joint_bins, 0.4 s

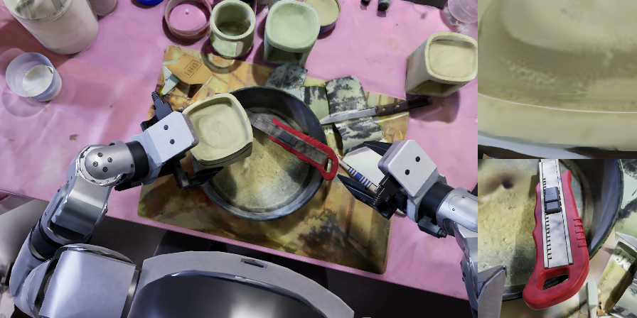R joints 3 -60 -9 -38 39 43 46, 214 -123 138, 35 71 -61, 89 -45 -1, 55. L joints 5 36 6 -59 -11 66 -49, 196 90 113, 47 -64 -61, -81 -59 0, 76. Camera 82 14 729, 16 4 -99, 23 -97 0

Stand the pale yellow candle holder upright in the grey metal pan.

128 128 128 128 128 128 128 175 116 145 66 139 88 112 214 188
